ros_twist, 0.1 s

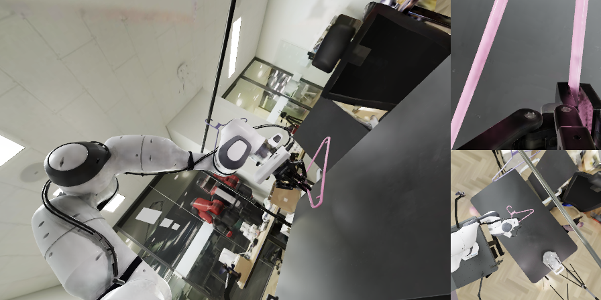R 503 -19 193, 0 24 -97, -39 89 22, 7. Camera 24 -481 378, 68 71 19, 47 -23 -85

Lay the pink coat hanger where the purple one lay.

twist: {linear: {x: -0.033, y: -0.040, z: -0.245}, angular: {x: -0.46, y: -0.01, z: 0.01}}
gripper: {position: 0.000}
